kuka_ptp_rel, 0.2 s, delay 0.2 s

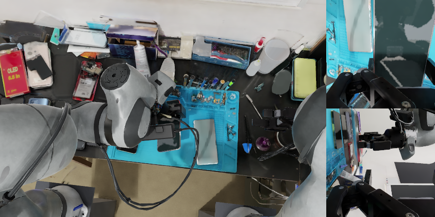R joints 30 22 -68 -146 61 60 -79, 310 -262 233, 2 100 0, 0 0 100, 88. L joints -39 -6 -7 -156 -45 160 -11, 308 -20 117, 1 -35 -94, -12 93 -35, 75. Camera 81 -28 961, 30 3 -95, 11 -99 0

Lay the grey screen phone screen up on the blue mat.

R: PTP_REL {A1 -0.92, A2 1.08, A3 0.12, A4 0.91, A5 -0.49, A6 -0.98, A7 -0.62}
L: PTP_REL {A1 -0.53, A2 6.32, A3 0.63, A4 3.15, A5 16.79, A6 -0.61, A7 -15.90}
L: GRIP(52.6)
